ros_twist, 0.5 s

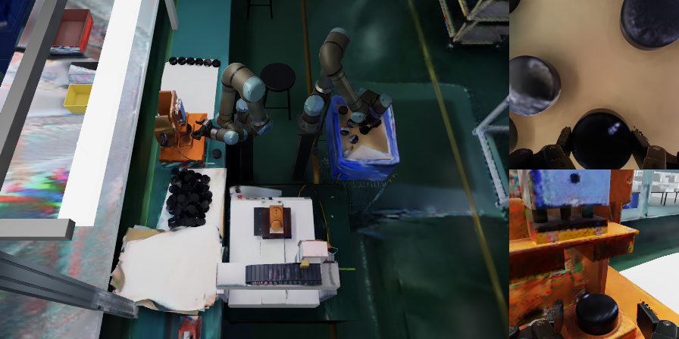R 139 -525 177, -47 -81 -34, -87 50 0, 73. L 50 564 26, 0 -11 -99, 0 99 -11, 62. Camera 1319 -154 1963, -45 0 -89, 0 100 0

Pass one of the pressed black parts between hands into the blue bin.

right_twist: {linear: {x: 0.000, y: 0.000, z: 0.000}, angular: {x: 0.00, y: 0.00, z: 0.00}}
right_gripper: {position: 0.073}
left_twist: {linear: {x: 0.000, y: 0.000, z: -0.006}, angular: {x: 0.00, y: 0.00, z: 0.00}}
left_gripper: {position: 0.048}
